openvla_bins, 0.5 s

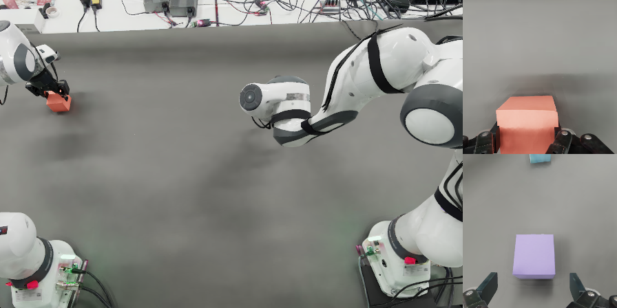R 196 -134 1128, 43 3 90, 67 66 -34, 85. L -666 -213 1221, 0 43 90, 100 -5 3, 55. Camera 1033, 0 -45 -89

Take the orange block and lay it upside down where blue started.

147 126 165 128 128 128 255 128 125 120 128 130 127 254
